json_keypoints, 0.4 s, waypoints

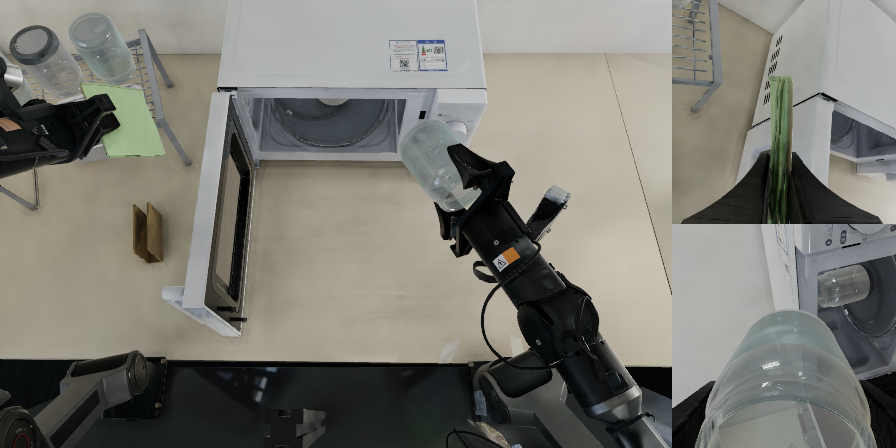R 246 -188 317, 90 40 -19, -26 11 -96, 74. L 302 264 359, 67 -28 -68, 16 -85 51, 8. Camera -47 -48 866, 38 2 -93, 1 -100 -2
{"right": {"points": [138.8, -235.7, 340.2, 258.4, -192.9, 362.4, 234.2, -182.2, 271.9]}, "left": {"points": [221.3, 297.7, 441.1, 304.2, 252.0, 366.0, 299.9, 275.4, 352.1]}}

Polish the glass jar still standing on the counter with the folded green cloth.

{"right": {"points": [127.9, -220.5, 376.2, 233.6, -166.2, 407.8, 229.1, -153.6, 356.3]}, "left": {"points": [217.5, 258.7, 453.4, 308.1, 197.8, 402.6, 307.4, 211.9, 388.4]}}
